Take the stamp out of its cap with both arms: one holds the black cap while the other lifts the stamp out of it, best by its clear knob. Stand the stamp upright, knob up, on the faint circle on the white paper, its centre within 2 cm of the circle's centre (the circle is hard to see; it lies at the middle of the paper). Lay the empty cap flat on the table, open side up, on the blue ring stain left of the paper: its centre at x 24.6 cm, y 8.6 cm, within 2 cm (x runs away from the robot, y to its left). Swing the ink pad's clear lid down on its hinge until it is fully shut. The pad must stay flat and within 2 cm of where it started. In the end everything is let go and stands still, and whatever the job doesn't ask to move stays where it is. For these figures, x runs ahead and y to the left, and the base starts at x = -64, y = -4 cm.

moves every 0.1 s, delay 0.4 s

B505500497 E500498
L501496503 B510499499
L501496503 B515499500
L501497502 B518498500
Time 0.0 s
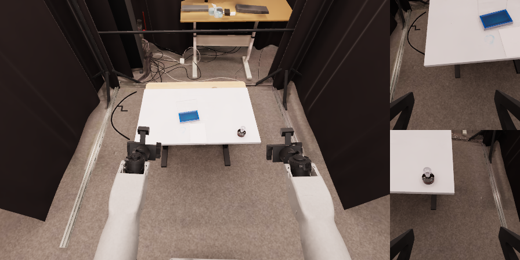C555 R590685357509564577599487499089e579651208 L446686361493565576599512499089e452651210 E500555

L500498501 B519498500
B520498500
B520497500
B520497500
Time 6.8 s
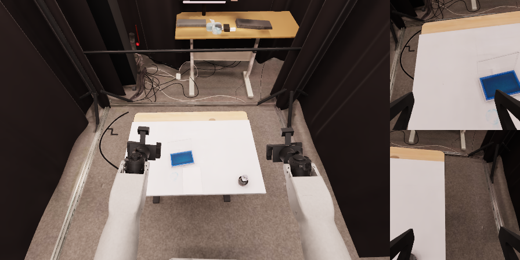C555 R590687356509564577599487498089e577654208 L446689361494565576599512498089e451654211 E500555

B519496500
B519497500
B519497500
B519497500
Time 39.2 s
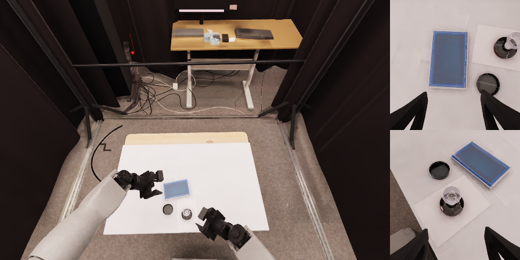C555 R501725294436564542554499584059e579641184 L455719325555583514524501403059e399628223 E500555

hold
hold
hold
hold
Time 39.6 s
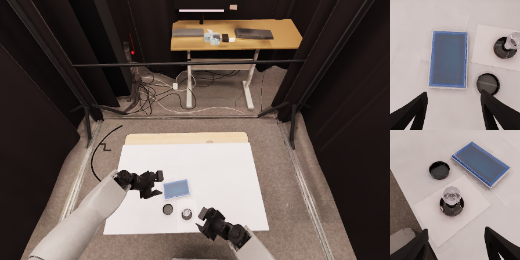C555 R501725294436564542554499584059e579641184 L455719325555583514524501403059e399628223 E500555

done
